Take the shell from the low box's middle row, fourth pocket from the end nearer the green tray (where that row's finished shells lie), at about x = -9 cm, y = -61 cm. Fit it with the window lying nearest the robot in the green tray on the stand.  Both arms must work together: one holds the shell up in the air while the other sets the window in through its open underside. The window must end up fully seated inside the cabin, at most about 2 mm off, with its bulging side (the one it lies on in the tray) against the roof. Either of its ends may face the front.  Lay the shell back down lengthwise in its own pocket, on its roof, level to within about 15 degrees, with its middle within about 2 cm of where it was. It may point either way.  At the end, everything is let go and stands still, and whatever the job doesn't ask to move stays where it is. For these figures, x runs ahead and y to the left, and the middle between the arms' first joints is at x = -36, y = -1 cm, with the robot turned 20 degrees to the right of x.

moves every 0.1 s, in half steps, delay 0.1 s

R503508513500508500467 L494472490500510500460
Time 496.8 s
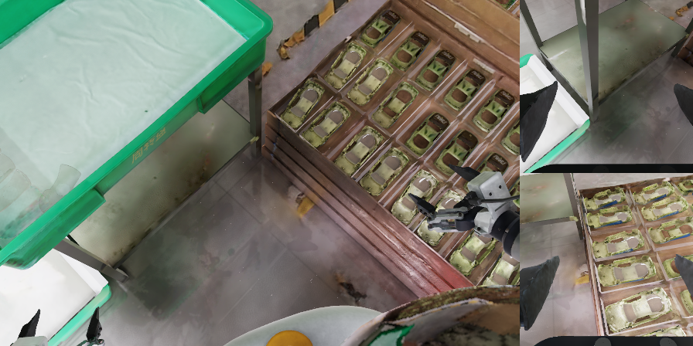C569 R578696321452556567582502557092e612665180 L429698266495558581600497508093e470641122

R506516528500518500467 L488446479500518502460
R503518533502520500475e499506506 L477436472499520504460
R500510520502512502491e524488501 L485460484500512502474e470454489
R501516515500510500500 L481460484499512504487e469452491
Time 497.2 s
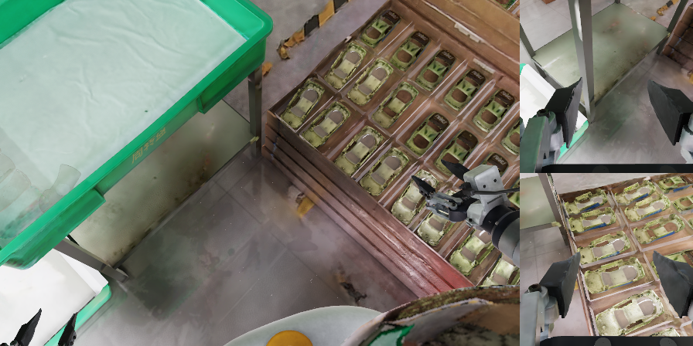C569 R579698326460556573588502547060e610667181 L427688262505558581600497496050e466635121

R507522526500516498500 L487446477500518502494
R503522531500520502500e498516516 L477434474499520504500
R500512520500512502500e522498511 L483460484500512502500
R498516518500510500500 L483460484500512502500
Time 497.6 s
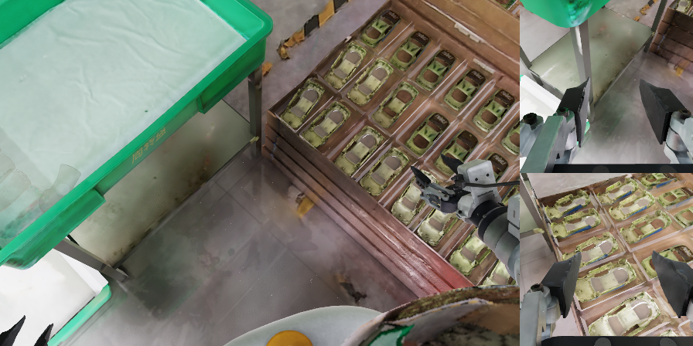C569 R581702331468555577593501537059e610669183 L425677258514558580599498484041e460627120

R507522526500516500500 L486444479500518502500e469458499
R503522531500520502500e497520522 L477434476501520504500e465454502
R502512521500512500500e523502517 L483462482500512502500
R498514518500510500500 L481460484500512502500
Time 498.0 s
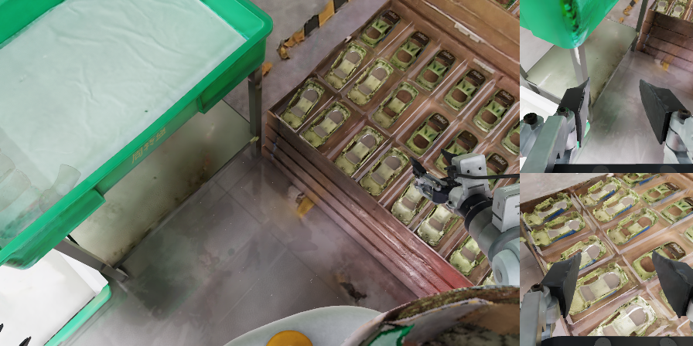C569 R582705336478555580597501526059e610672186 L423667254524558578596499472041e454621120

R506520528500518500500 L486444480500520502500
R503522531500520502500e492526529 L476434478499520504500
R500512520502512502500e524506522 L483458486500510502500
R501518525500512498500 L487456505499516504500
